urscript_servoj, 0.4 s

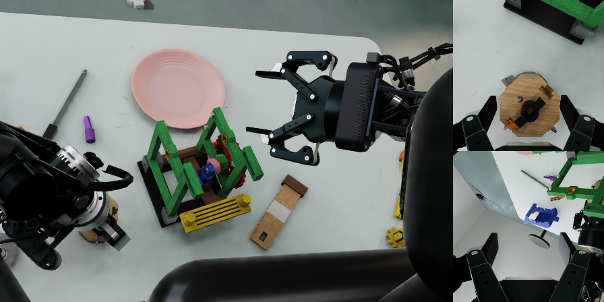R joints 113 -49 -11 128 -97 31 -8, 339 -41 325, 50 59 -63, -84 18 -51, 72. L joints -83 31 34 -105 -108 20 -21, 287 158 44, 17 -20 -96, -76 -65 0, 84. Camera 3 203 857, 42 -30 -85, -15 -95 27
servoj([1.9809, -0.8560, -0.1887, 2.2253, -1.6863, 0.5369, -0.1399]) # right
rq_move(45) # right
servoj([-1.4470, 0.5440, 0.5920, -1.8354, -1.8826, 0.3487, -0.3645]) # left
rq_move(10) # left

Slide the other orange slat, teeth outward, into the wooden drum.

rq_move(44) # right
servoj([-1.4197, 0.5162, 0.5943, -1.8000, -1.8737, 0.3366, -0.3596]) # left
rq_move(20) # left
